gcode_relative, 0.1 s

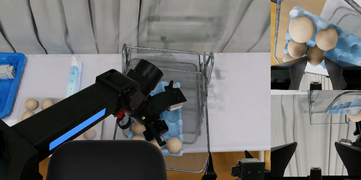R 250 -247 243, 99 2 -12, -2 100 1, 86. L 362 -90 197, 15 -42 -89, 94 35 -1, 38. Camera -7 -5 856, 59 -4 -80, -3 -100 3

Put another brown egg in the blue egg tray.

T2 G91 G1 X0.0 Y0.0 Z0.0 A0.2 B0.0 C0.0 S50.5
